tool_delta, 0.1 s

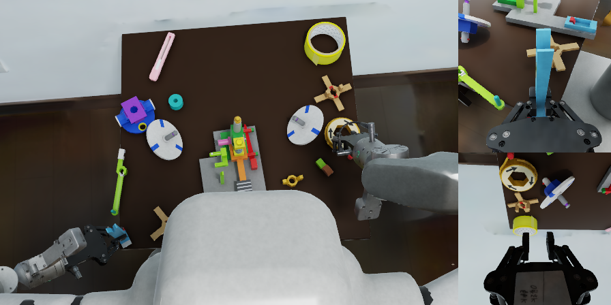R 239 1099 356, -7 87 49, -99 0 -14, 22. L -240 1242 179, 80 38 45, 49 0 -87, 9. Camera 1291, 0 96 28, 100 0 0

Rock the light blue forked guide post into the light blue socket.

R500500500500500500499 L501499500501500500491
